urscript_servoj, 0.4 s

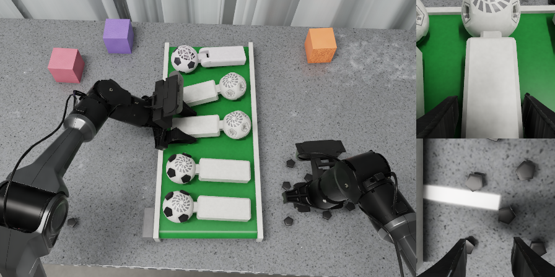R joints 19 79 -62 6 69 14, 234 -188 61, 8 15 -99, 15 -98 -13, 38. L joints -14 115 -86 -55 64 98, 398 58 58, 2 -75 -66, -100 -2 0, 58. Camera -1 0 850, 42 2 -91, 3 -100 -1
servoj([0.3382, 1.3776, -1.0744, 0.1027, 1.1969, 0.2475]) # right
rq_move(158) # right
servoj([-0.2434, 2.0108, -1.4969, -0.9645, 1.1207, 1.7113]) # left
rq_move(107) # left

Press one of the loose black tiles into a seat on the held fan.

servoj([0.3573, 1.4155, -1.0633, -0.0157, 1.1430, 0.3692]) # right
rq_move(161) # right
rq_move(106) # left
